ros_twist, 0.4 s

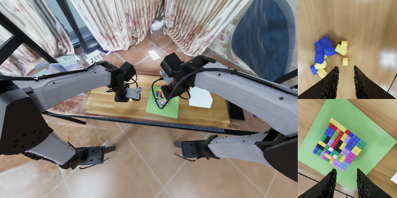R 277 -149 100, 15 5 -99, 34 -94 0, 32. L 293 99 35, 0 1 -100, -99 10 0, 25. Camera 60 -23 555, 40 -4 -92, -5 -100 2

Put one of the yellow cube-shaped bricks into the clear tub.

right_twist: {linear: {x: 0.000, y: 0.000, z: 0.000}, angular: {x: 0.00, y: 0.00, z: 0.00}}
right_gripper: {position: 0.033}
left_twist: {linear: {x: 0.000, y: 0.000, z: -0.029}, angular: {x: 0.00, y: 0.00, z: 0.00}}
left_gripper: {position: 0.024}
